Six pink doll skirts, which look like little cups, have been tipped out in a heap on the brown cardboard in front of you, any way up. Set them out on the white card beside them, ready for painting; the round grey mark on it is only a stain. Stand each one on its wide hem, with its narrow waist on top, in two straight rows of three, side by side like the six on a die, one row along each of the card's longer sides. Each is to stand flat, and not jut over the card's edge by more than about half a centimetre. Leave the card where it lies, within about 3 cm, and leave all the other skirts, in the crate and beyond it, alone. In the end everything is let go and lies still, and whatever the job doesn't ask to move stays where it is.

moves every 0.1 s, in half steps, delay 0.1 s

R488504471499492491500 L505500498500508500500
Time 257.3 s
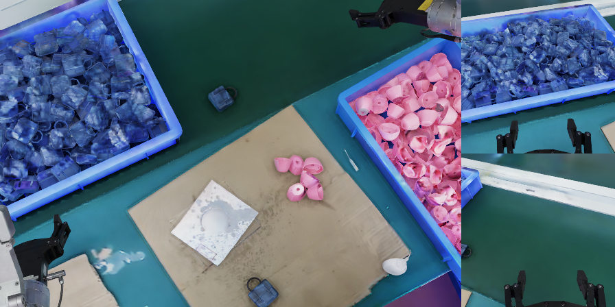C572 R559714395442559556568498573071e608689281 L422721297477560576596501529070e449708174

R476508444496482483500 L510498496500514500500
R482508455497486488500 L502500494500510500500
R486508457498490488495 L502500496500508500500e465478481
R479510441498488488495 L506500496500510500500e459474478
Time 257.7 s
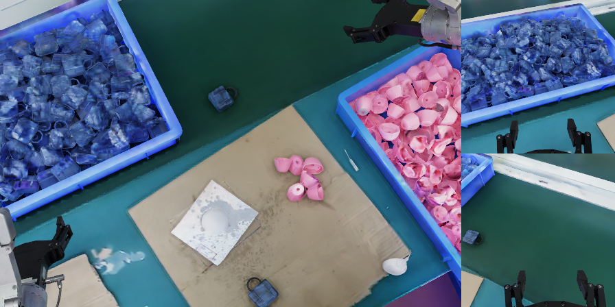C572 R556714387442564550561494579070e611688278 L423721297483560578598500522070e445706172

R469512428497484486500 L505502493499512502500
R482510451498490490500 L504504495499508502500
R482510451499490491500 L504504495499508502500
R478512439498488488500 L506502496500512500500
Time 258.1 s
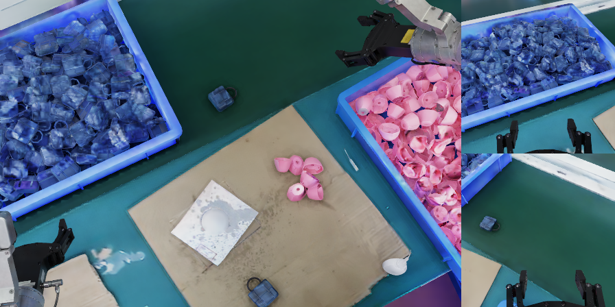C572 R551716376443569545554491583066e614688274 L424720296487559579599500515070e439701169

R472512427497486486500 L507502494498512499500e459468483
R480510450498490488500 L502502496498506499500e466472488
R480510450498488490495 L502502496499508502500
R477510440497486488495 L506500496500510500500
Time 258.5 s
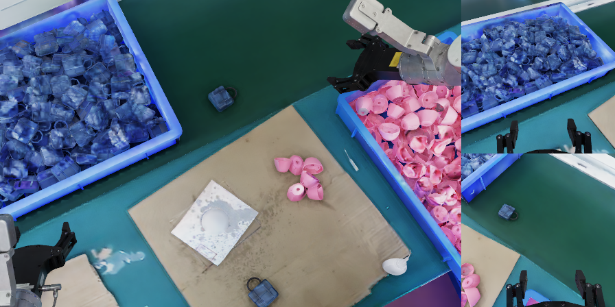C572 R546718365445574540547488588066e618688271 L426720295493560580600500508070e433697166

R471512429497486486500 L507502494500512500500
R481508453499490491500 L502502496500508500500
R480510450499490491500 L500502496499508502500
R477512440499488487500 L504500495500510500500
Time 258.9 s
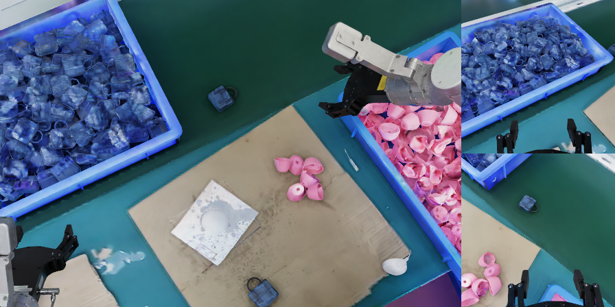C572 R542719355448578535539486591062e620687269 L427720295498559581600500502070e430694165

R469514428497484486500 L507500494500512500500
R482508455498488490500 L502502496499506502500e479478493
R484510456498488488495 L502502496499508502500e476474494
R480512446498484484495 L509502495500514500500
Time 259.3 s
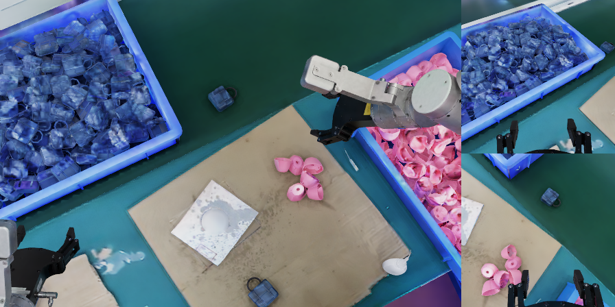C572 R538722343452583529530484594061e622685269 L428720294504559581600500495070e426689163

R479508452498484488500 L504500495500512500500
R482506460499484487500 L505502493500512500500
R481508453497482481500 L509500493500516500500
R477508451496476479495 L508502492499518502500
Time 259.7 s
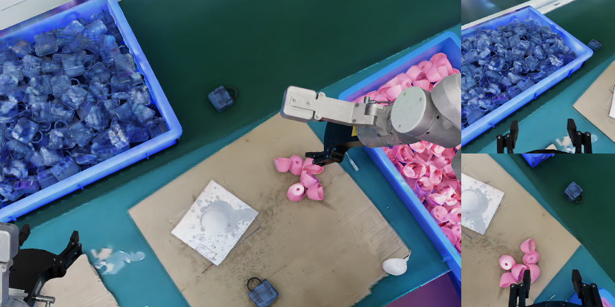C572 R534724333458588522518484597057e623681273 L430719294513558580599500485070e423685162

R480504461498476480495 L507500494499518502500
R484502471500478480494 L507500494500518500500
R487502475500478480500 L509500495500518500500
R489502480500478480500e483450560 L508500492499518502500
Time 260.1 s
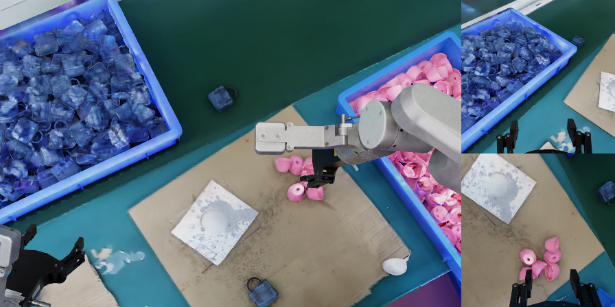C572 R531727324469594513500486599051e621675282 L433719292523558578596499472070e419680162

R490502487500478480500e479446561 L507498494499518502500
R497496503504486486500 L502500496500510500500
R495496502501486487495 L503500497500510500500
R496502494498484484495 L509500495500514500500
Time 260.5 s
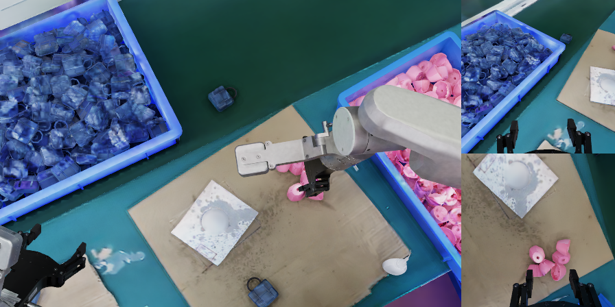C572 R529728321479597508485489598050e617668292 L434719291531558575592500462070e416677163

R494500498500488489500e479466535 L503500497501510503500
R492498499500486489500e475460537 L503500497502512501500
R499500502499482482500 L510498496500518500500
R495502502498478480500 L507498494500518500500
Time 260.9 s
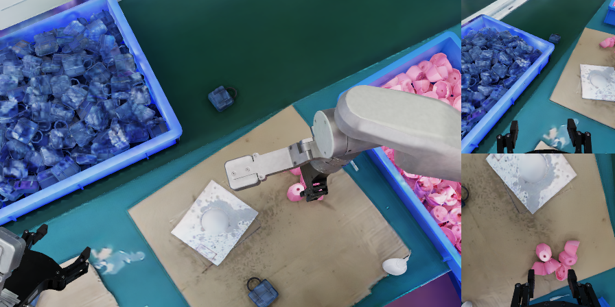C572 R529730319489599504474493596046e613662298 L436718290539557572588500453070e415675164

R493504501500478480500 L508496497502518501500
R492502503500486489500 L503500497499510502500
R495496507502494496500
R498496504
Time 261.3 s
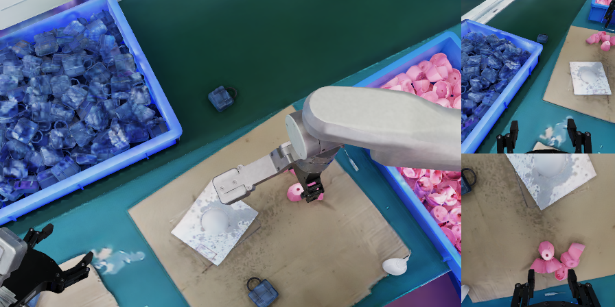C572 R528730318499600502462497592046e606657304 L438718290545557568583500445070e413674166

hold
hold
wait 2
R507528499498500499493
R513554499498502499493
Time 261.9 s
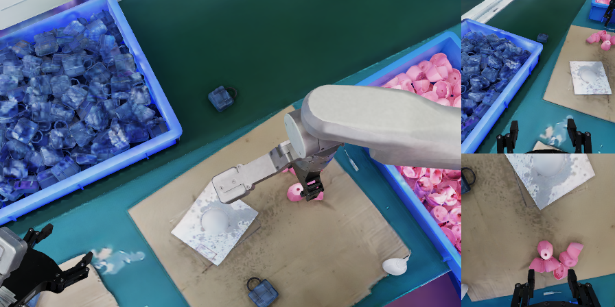C572 R528731319499600503462497592045e606657304 L438718290545558568583500445070e413674166

R513558495496502498495
R509548493e497502501
R503546497e494498504
R504546506
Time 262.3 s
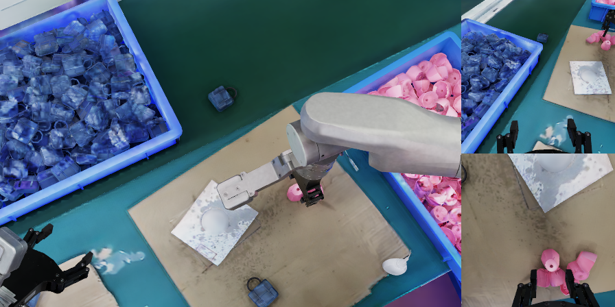C572 R530741318499600501462499593039e606660303 L438718290545558568583500445070e413674166

R501542503
R502538496
R502528496
R501520498e494498504
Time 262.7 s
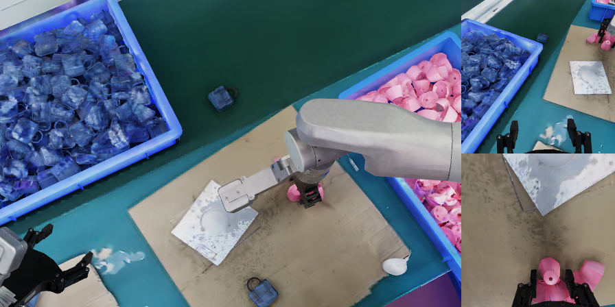C572 R530748319499600501462498593039e605662303 L438718290545558568583500445070e413674166

R501514498500500500493e495492507
R500506504501500498493
R498500504500500500486
R499500502500500500486
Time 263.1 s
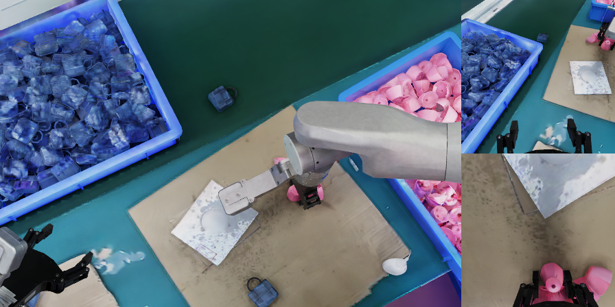C572 R530751318500600501462499593032e604662303 L438718290545558568583500445070e413674166

R500500500500500500486
R499500502500500500486
R499496502502500501493
R500492500502500501493
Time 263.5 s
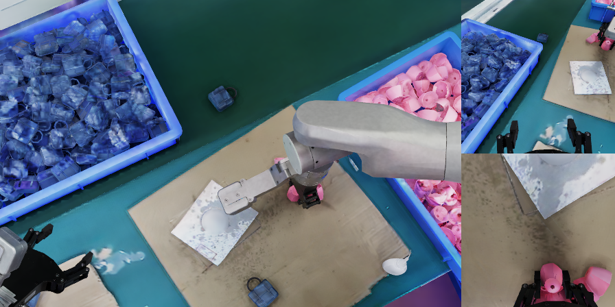C572 R530751318500600501462499593029e604662303 L438718290545558568583500445070e413674166

R500478500500500500493
R501466503
R487450501502498501490
R476440494502496501490
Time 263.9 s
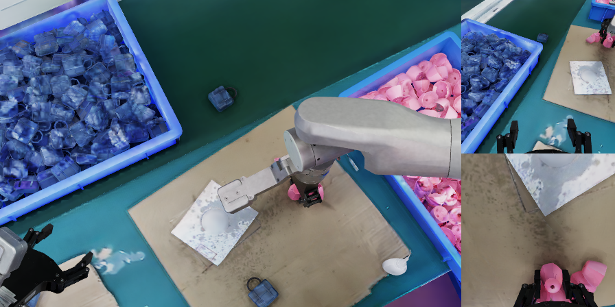C572 R530746318500600500462500593029e604659304 L438718290545558568583500445070e413674166

R457446488502494501490e468462525
R444458483502494501490e451466529
R437472484503492499490
R438482482502492501490
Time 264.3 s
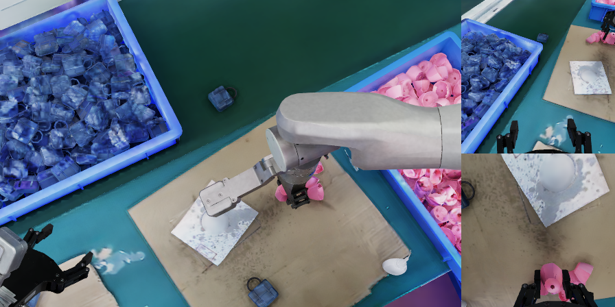C572 R524738315500600500461500592029e599654308 L438718290545558568583500445070e413674166

R447494482500494500490
R455498483500494500490
R461504485501494498490e456488512
R467506486501494498490e459484511
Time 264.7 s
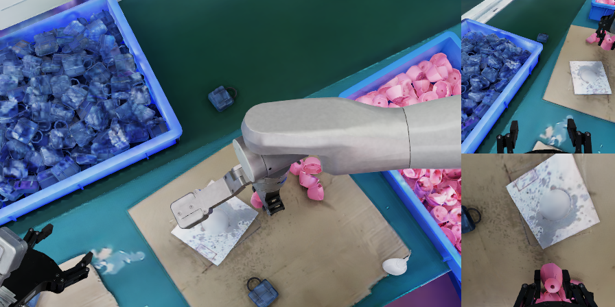C572 R512736311500600500456500590029e589654311 L438718290545558568583500445070e413674166

R472504495503494499490
R476506494502494501490
R486506496
R491508496500496500490
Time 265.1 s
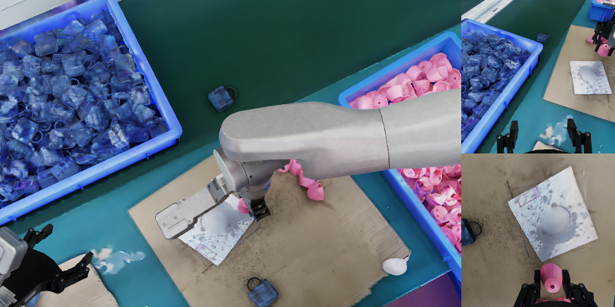C572 R507737310501600501453499588029e582652312 L438718290545558568583500445070e413674166

R491510496e483490504
R493508497499496497490e483488504
R493504501
R491508501500496500490
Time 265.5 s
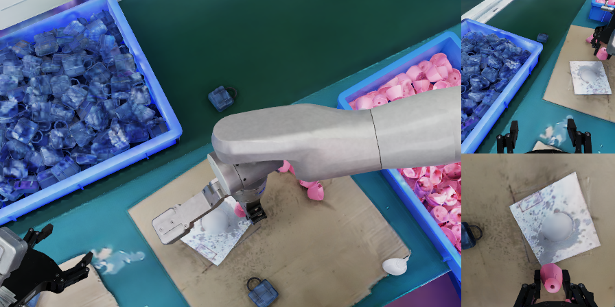C572 R506739309501600501451500587029e580652313 L438718290545558568583500445070e413674166

R494512498500494500490
R499514497500494500490
R499510497
R500504500e495494502
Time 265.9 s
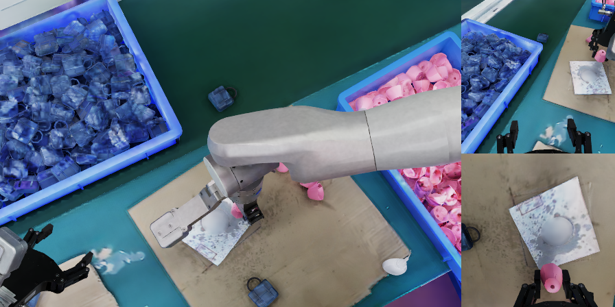C572 R505741309501600501448500585029e579652313 L438718290545558568583500445070e413674166

Re495492502
hold
hold
hold
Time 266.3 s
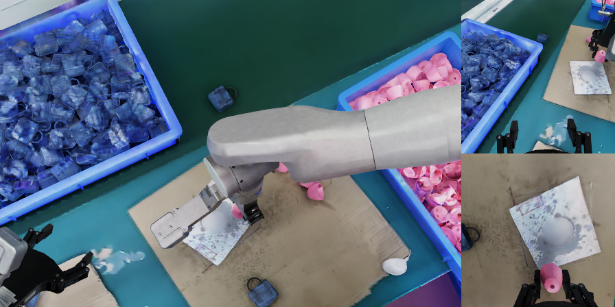C572 R505741309501600501448500585029e578651313 L438718290545558568583500445070e413674166

hold
R500518500498500504490
R498536499497500507490
R503540497498502506490
R505534498
R503522497
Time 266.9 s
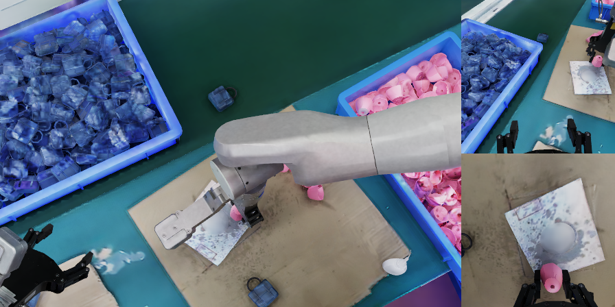C572 R504747309498600500448499585029e580655312 L438718290545558568583500445070e413674166

R501516498
R498510499498500499514
R500506500500500500510
R500502500500500500507
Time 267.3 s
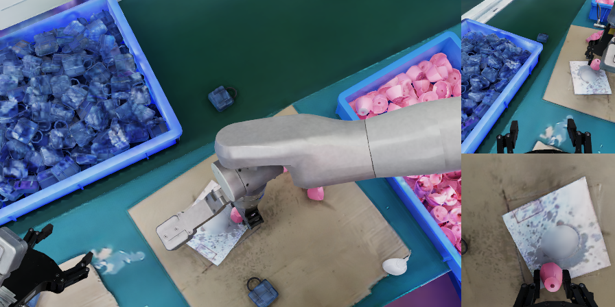C572 R504749309498600500448499585034e580657311 L438718290545558568583500445070e413674166

hold
R501496498
R501492498
R500478500
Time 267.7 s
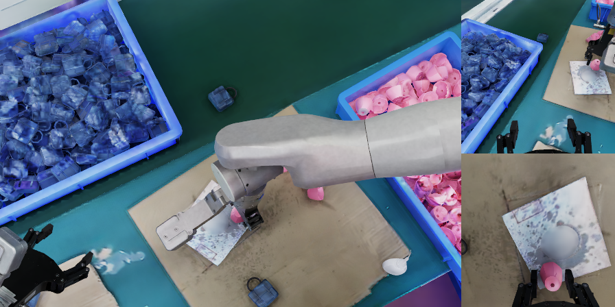C572 R504749309498600500448499585038e580657311 L438718290545558568583500445070e413674166

R500464500
R506454507506508500500
R511450511514516504500e523476503
R521456517516518504500
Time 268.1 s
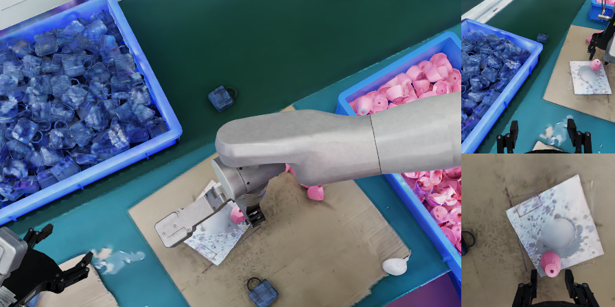C572 R505743309498600502451497587038e581653312 L438718290545558568583500445070e413674166

R531460524516518504500
R537470526516520504500
R544470540519520501500
R545474543521518502500
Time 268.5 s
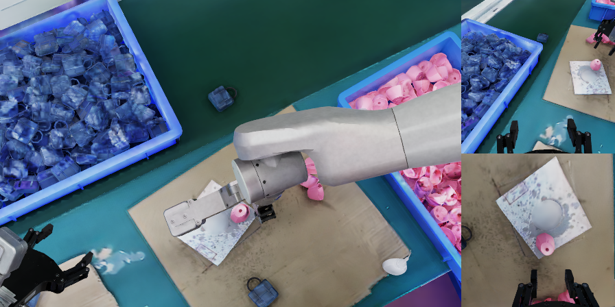C572 R511737312496599511464488592038e586644313 L438718290545558568583500445070e413674166

R540482539519518501500
R534492527516518503500e514470497
R528496525516518503500
R524498521514518502500
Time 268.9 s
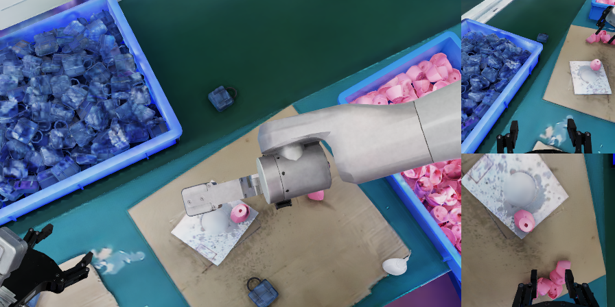C572 R518734319497597525477475594038e590636313 L438718290545558568583500445070e413674166

R521504513513518501500e507508499
R510504507508510501500
R509506504508510501500
R510506507512516503500e488492503
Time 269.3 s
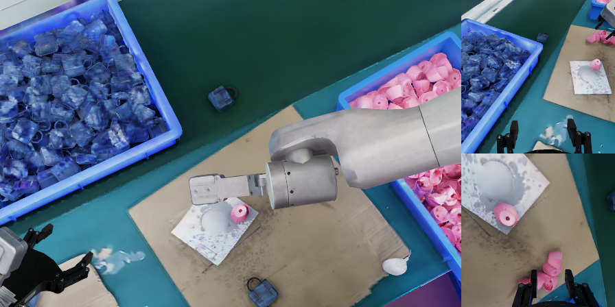C572 R521734323499594533488467593038e591637312 L438718290545558568583500445070e413674166

R508508501507512503500e481476505
R506502507511510500500
R504502510514514502500
R502510505514516502500
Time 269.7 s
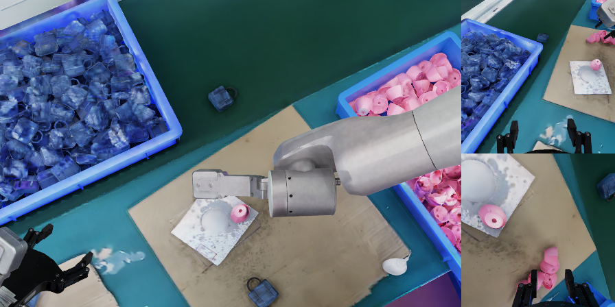C572 R523735324500592539497461592038e589635313 L438718290545558568583500445070e413674166

R504514500513518501500e458488506
R501508498506510500500e465482505
R498498506
R498496504
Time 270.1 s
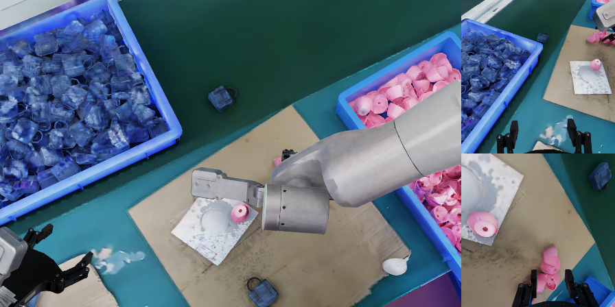C572 R523737324504589546507454588038e583635314 L438718290545558568583500445070e413674166

hold
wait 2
R502520510497498501500 L523500501504498500500
R503542519494498500500 L549502503506496500500
R510548522 L568504503507496499496
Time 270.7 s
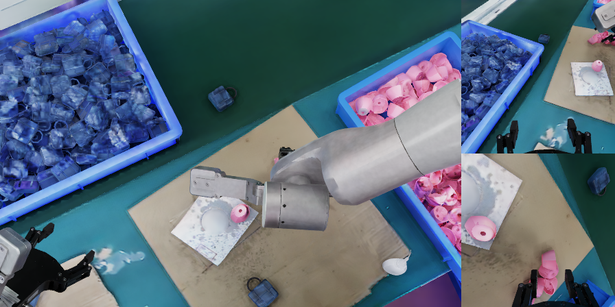C572 R523739326502589546506454589038e583635314 L440718290543557570584502446070e414675165

R507542518 L568502503507496499500
R503532512 L569504501507496499494
R503526508 L569504501507496499500
R502516505500500500493 L571504502505496498500
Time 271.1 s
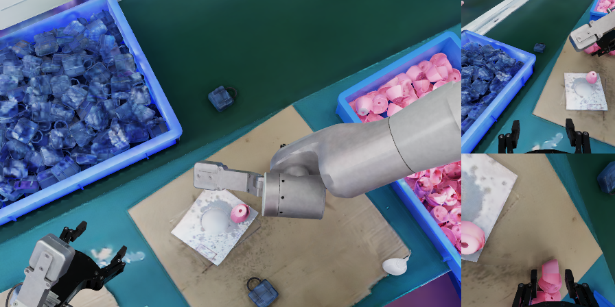C572 R524746330503590544506455589038e582639314 L452718291540553575586506449065e418680164

R503512503500500500493 L570504504505496498500
R502506501500500500486 L569504505507496499500
R502504501500500500486e493494501 L568504503507496499500
R500502500500500500486e493492501 L570504504507496499494
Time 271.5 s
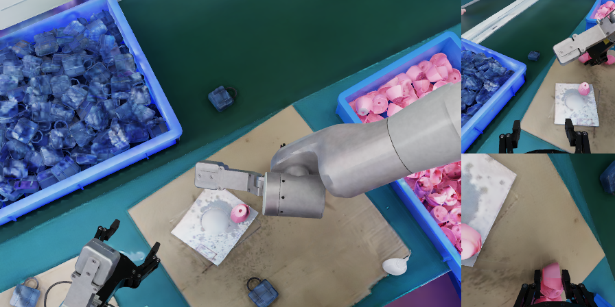C572 R524748330503589545507455589026e582640314 L464719293537550578588508453064e423686164

R499500502500500500487 L569504505507496499494
R499496502500500500488 L569504505505496498494
R502492501500500500493 L569506505505496498500
R500478500500500500493 L570504508507496499500
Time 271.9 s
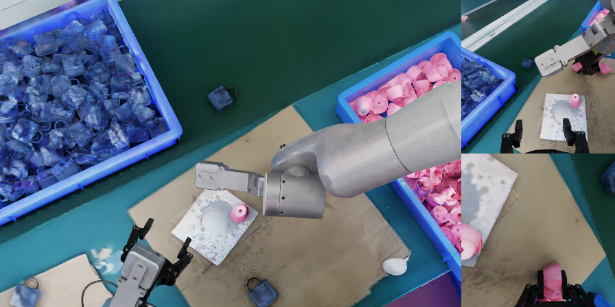C572 R524748330503590544506455589021e581639314 L475720294534547582589511456058e428692165

R500466500500500500493 L570506510507496499500
R488448493484500506490 L570506510507496499495
R480436481469500511490 L567508511505496498495
R470442479465502516490 L564510512505496498494
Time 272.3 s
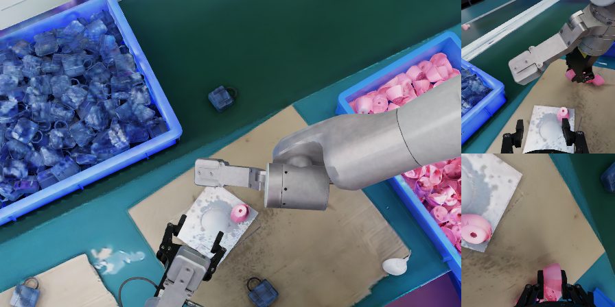C572 R523742327502593536507464593021e584634313 L489721296530542586591514461054e437700168

R464458472465502516490 L561510515507494499500
R469476470464504513490e502466496 L555510514507494499500
R470484472464502513490e494468498 L551510513507496499500
R475490481467500512490 L540510513507496499500
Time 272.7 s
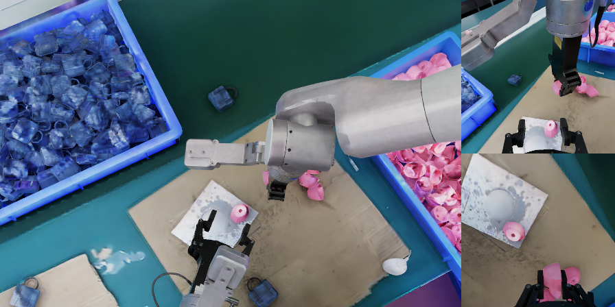C572 R517735319492599509510492599021e589628312 L500723299527538589592517465050e445705171

R479494483465502511490 L536512513505496498500
R484496482462504512490 L528512512504494500494
R487498486464504513490 L524510510506494500494
R496502494480502507490 L515506506504498500495
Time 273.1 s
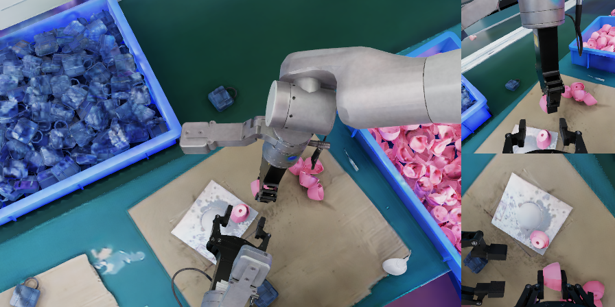C572 R512733314483597482510520598021e588627312 L505725302523533591593519470046e451708173

R498502495478502506490 L511510505503498499500
R493498486470500509490 L509508508504496500500
R497502497480502507490 L510506507
R498502495477502508490 L508506506504496500500
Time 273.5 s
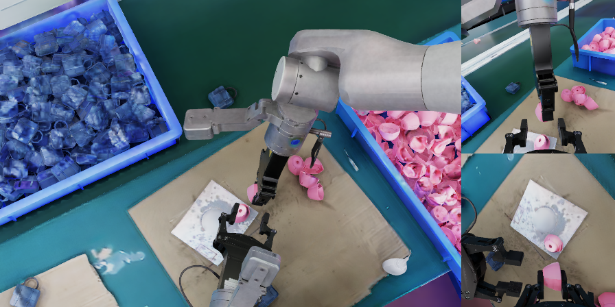C572 R511733312477591466509537593021e588629313 L507726303521531593594520472043e453709174

R497500488466502509490 L505506509506494500500
R497502492463502510490 L508512508506496500500
R498502490463502510490 L505510509506496500500
R502504496478500506490 L505508504
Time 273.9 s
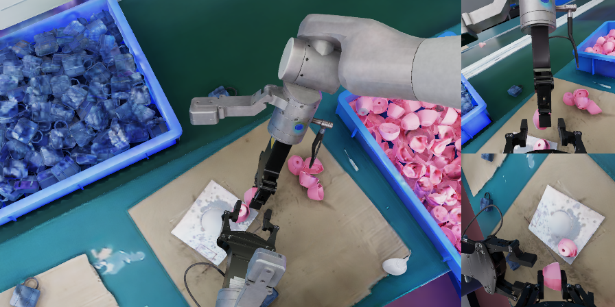C572 R510731309470578446505558581021e585633313 L508727305518526595595522476043e455710174

R504508502e500518500 L504504502
Re507510499
hold
hold
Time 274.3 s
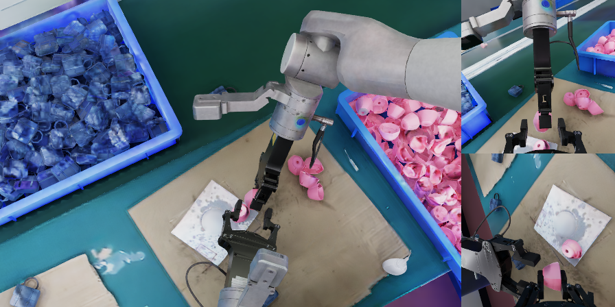C572 R510732309469575441504563577021e584637314 L508728305517526595595522477043e456710175

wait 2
L502510512497496503500
L501518522493492506500
L503516523497494503500
L502512520
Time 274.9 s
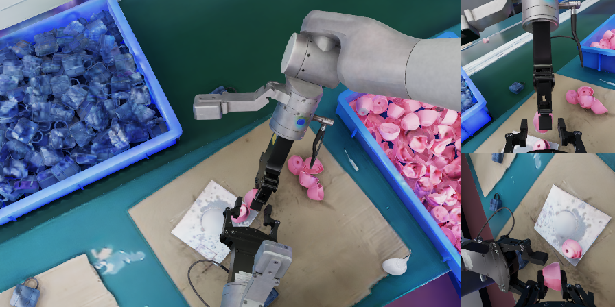C572 R510732309469574441504563577021e584637314 L509730308514529595595523479043e459711177

L501510513500500500493
L500506511500500500493
L500502506500500500486
L498500504500500500486
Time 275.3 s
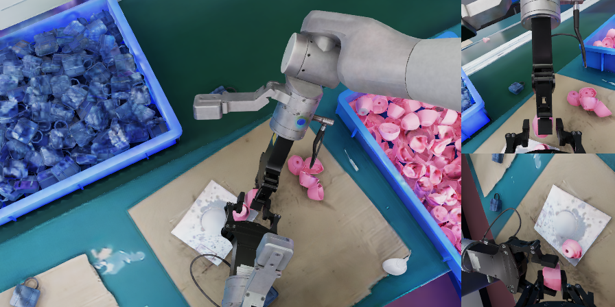C572 R510732309469574441504563577021e584637314 L509732310513528595595523480036e460712179

L499500502500500500486
L499500502500500500486
R500500500500500500516 L499500502500500500493
R500500500500500500516 L500500500500500500493
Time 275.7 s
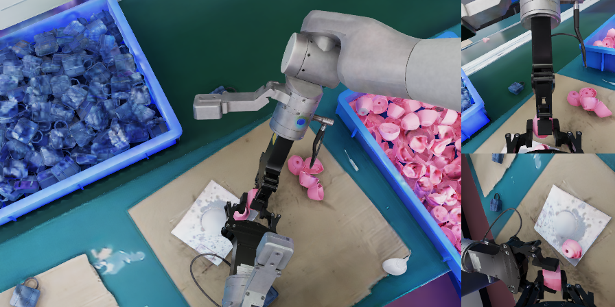C572 R510732309469574441504563577022e584637314 L509732310513528595595523480028e460712179

R500500500500500500512 L500500500500500500493
hold
hold
hold
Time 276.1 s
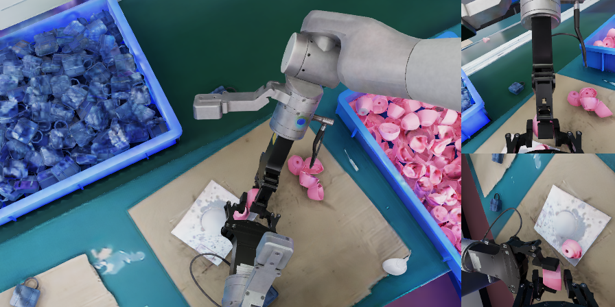C572 R510732309469574441504563577035e584637314 L509732310513528595595523480028e460712179

hold
R503488508 L497508492
R508478517 L493518486
R516470533511504494500 L479530474488508503490
R526470541518508488500 L466536466477516508490
R532474542521510487500e538472492 L450518474476520511490
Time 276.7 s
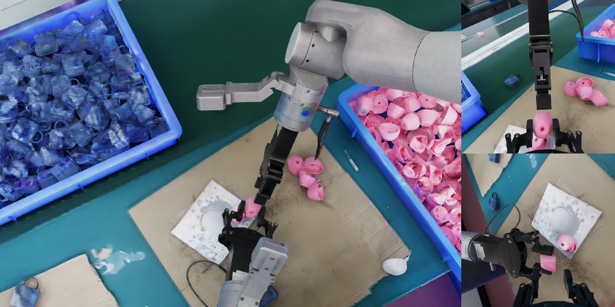C572 R512728313471578444508560580035e586634313 L507737306517534592594523475028e456711177

R538486544521510487500e537480490 L443506480477520512490
R539500541520508489505 L435490490479520513490
R540508539520508489505 L436488492477520512490
R537516531519508486505 L440484498477518512490
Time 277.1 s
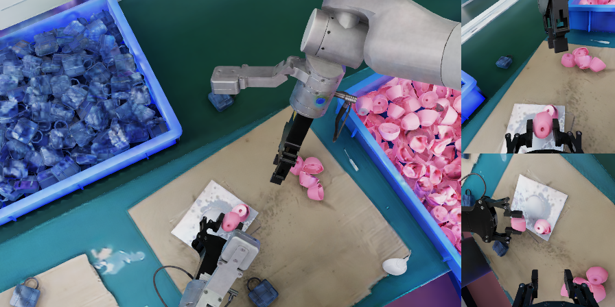C572 R520727322475588458518546587037e593630312 L497739302527552581587522456028e443706179

R533518525519510486500 L446484499478518510490
R525518517519508486500 L455484503480520511490
R520518515521508487500 L456488505479520513490
R513516510521508487500 L464492504477520512490
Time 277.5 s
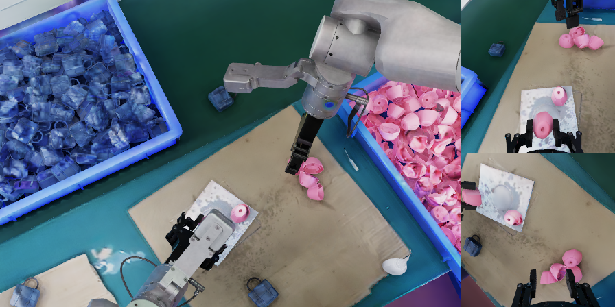C572 R527731328483595473529531591041e596629310 L489737300534567566578519441028e431700187

R512516503516508487500e496488500 L468494504477518512490
R505510498509504493500e488480502 L478496506488512508490
R505508504512502492505 L481498505486512507490
R504508506515504489505 L484506497479516509490
